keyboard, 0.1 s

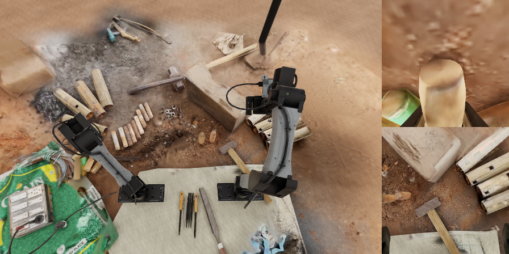R 272 662 430, 1 89 45, 100 0 -2, 98. L -545 1036 356, -22 90 -39, 97 19 -13, 30. Camera 1064, 0 89 46, 100 0 0

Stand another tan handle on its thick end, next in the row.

L> a3 r12 w4 x15
